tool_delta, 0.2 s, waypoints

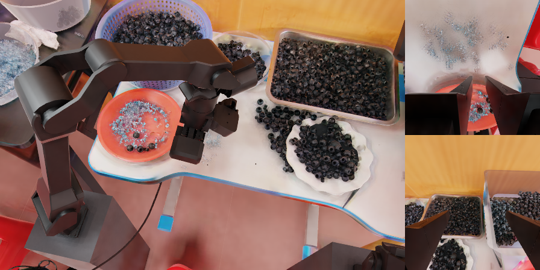R 397 414 400, 18 61 77, 98 -2 -21, 86. L -29 668 365, -18 98 3, -20 -1 -98, 18. Camera 712, 0 88 48, 100 0 0

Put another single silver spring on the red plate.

R500500500500500500500 L500500516500499500501
